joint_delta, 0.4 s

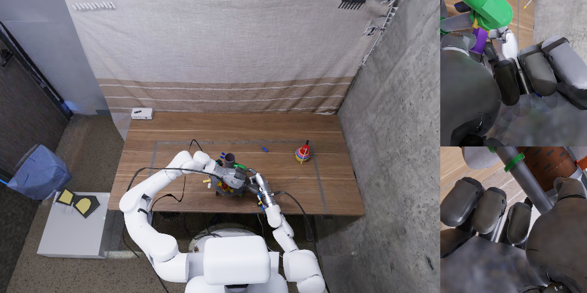R joints -80 -20 -10 -117 -16 8 -6, 480 -63 179, 39 88 -26, -91 40 -1, 38, tips -52 -141 233, -50 -185 233, -22 -142 136, 2 -144 130, 17 -149 127. L joints -4 47 57 -117 100 -58 32, 452 -51 237, 69 -36 -63, -40 -91 9, 10, tips -68 160 211, -67 179 213, -40 150 120, -16 154 117, 1 158 112. Camera -108 40 1402, 54 1 -84, -1 -100 -2

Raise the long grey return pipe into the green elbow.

R499501501499499494500503t500500500i500500500r500500500 L500501499499498499502490t500500500l500500500
